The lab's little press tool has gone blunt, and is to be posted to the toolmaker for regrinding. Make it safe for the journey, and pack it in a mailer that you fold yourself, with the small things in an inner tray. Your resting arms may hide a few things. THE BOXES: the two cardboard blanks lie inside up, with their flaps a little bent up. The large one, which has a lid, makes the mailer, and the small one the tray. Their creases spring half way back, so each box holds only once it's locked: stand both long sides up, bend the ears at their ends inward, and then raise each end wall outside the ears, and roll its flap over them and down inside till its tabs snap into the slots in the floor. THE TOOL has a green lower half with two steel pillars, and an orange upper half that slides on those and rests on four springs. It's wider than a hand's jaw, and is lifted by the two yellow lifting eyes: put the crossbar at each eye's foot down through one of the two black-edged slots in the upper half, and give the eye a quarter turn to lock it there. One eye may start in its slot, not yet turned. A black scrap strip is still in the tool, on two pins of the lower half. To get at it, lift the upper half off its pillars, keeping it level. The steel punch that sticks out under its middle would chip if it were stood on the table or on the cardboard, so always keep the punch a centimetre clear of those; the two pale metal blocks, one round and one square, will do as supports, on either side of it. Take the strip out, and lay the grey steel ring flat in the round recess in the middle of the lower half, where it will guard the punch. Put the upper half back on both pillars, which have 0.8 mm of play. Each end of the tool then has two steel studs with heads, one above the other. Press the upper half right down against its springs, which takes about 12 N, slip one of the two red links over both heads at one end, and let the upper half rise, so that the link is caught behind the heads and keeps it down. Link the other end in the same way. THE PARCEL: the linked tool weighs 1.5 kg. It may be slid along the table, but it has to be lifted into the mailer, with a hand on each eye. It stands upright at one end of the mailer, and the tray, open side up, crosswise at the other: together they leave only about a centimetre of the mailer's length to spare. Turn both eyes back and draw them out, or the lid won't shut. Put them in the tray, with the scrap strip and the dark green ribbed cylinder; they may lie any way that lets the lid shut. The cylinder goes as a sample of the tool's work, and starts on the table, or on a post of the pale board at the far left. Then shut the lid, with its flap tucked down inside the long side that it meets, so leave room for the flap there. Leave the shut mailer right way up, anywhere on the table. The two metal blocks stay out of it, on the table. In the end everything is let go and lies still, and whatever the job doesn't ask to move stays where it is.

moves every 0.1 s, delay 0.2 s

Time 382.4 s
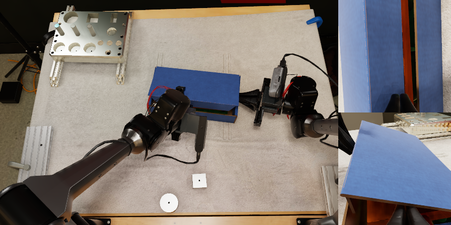C568 R530693338406517531531500595000 L499689330537574557489564424000

R504501499499500499500 L497502511502498500500
R509497500501500500500 L497502511
R520492498500501497500 L497502511502498500500
R529487497498502494500 L496501511502497500500
R526476498496504488500 L496501512502497500500
R516465499496505485500 L496501512502497500500
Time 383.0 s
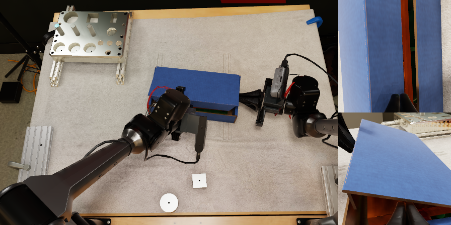C568 R533693338407519532532501595000 L499690330537574557488564424000

R501459503496506483500 L497501511502497500500
R493460505497507481500 L497501511502497500500
R480469503496506481500 L497501511502497500500
R472477502496506481500 L497501511
R468484501496507482500 L497501511
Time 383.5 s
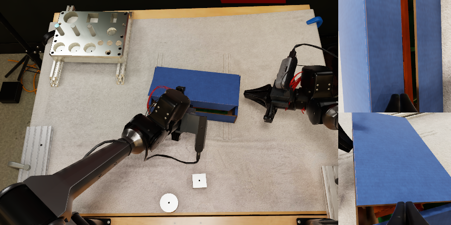C568 R536684336416543535540504592000 L499690330537574557488564424000

R468485502496507483500 L497501511
R478485503498506488500 L497501511
R483489504501503494500 L497501511
R486494504503502499500 L497501511
R486497504503501501500 L497501511
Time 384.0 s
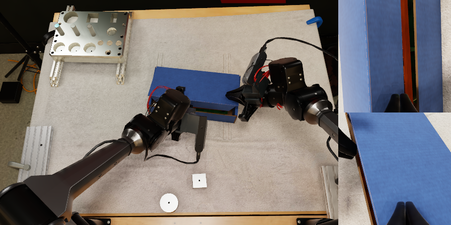C568 R525684335432565534546501589000 L499690330537574557488564424000

R486498504503500501500 L497500511502498500500
R491501503503500501500 L497500511502498500500
R495502502 L497499510502498500500
R497500501 L498496509503498500500
R498500500 L498495508503498499500
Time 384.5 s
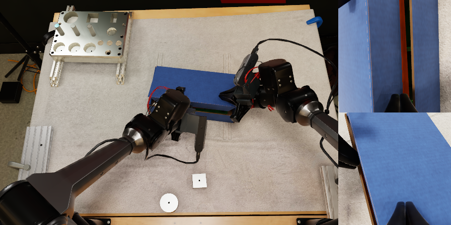C568 R521685335433565535547500588000 L498691330536574556488563424000

R498501500 L498495507503498499500
R499503498 L498496507503498499500
R500505497500500499500 L498497506503498499500
R500506497 L498496506503498499500
R500505497 L498495506503498499500
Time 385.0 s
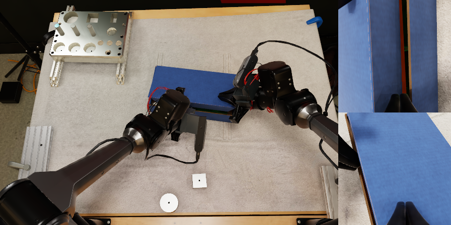C568 R520686335432564537547499588000 L498692330536575556488563423000

R500504498 L498495506503498499500
R500503498 L499494506503498499500
R500503498 L499494506503498500500
R500502498 L499494506503498500500
R500502498 L499494506503498500500
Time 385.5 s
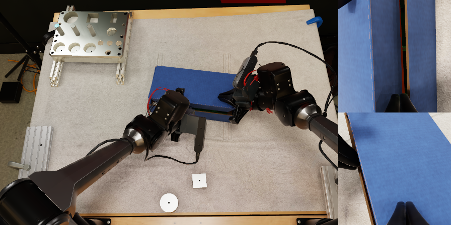C568 R520687335432564537547499588000 L498693330536574556488563424000

R500502498 L499494506
R500502498 L499494506
R500501498 L499494506
R500501498 L499494506
L499494506
L499494506
L499493506
L500493506
L500493506
L499494500502499499500
L498495494501499500500
L497496488
R500498502 L497497484500500500500
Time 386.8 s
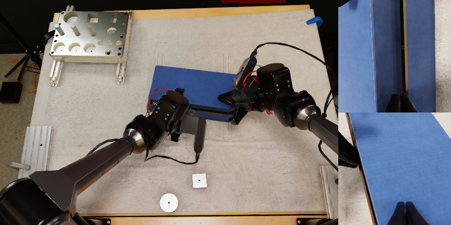C568 R520687334433564536547499588000 L498693330535575557488563424000

R500498502 L493490475497498499500
R500497502 L488485467494496499500
R500498502 L489490467492497500500
R499503501500500500500 L482498469488493500500
R498508499 L477505471485489499500
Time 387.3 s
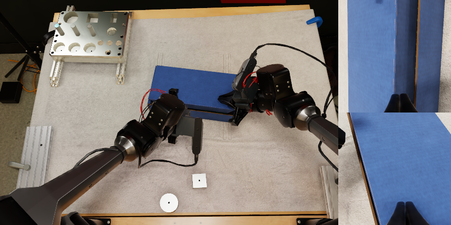C568 R520688334433565536547499588000 L494685327534571562496567425000

R498511498 L471506472482485498500
R498514497 L467506473481484497500
R499517496 L466505475481483497500
R499521495 L467503475482483496500
R502531489494500497500 L469502475482484496500
